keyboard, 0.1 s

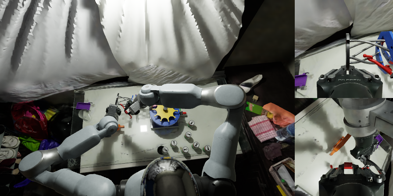R -134 990 419, -49 87 8, -62 -41 67, 22. L -215 1057 495, -4 70 71, 97 21 -15, 7. Camera 1230, 0 89 46, 100 0 0

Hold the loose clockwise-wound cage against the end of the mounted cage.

R> w1 x22 L> x7
